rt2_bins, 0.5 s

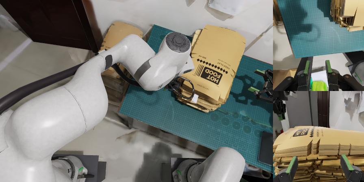R 432 -548 224, 42 91 0, 91 -42 0, 91. L 368 -122 271, -1 1 -100, -42 -91 0, 36. Camera 80 -15 1073, 31 0 -95, 3 -100 1

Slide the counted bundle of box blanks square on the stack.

1 128 128 128 128 128 128 0 128 128 128 128 128 128 153
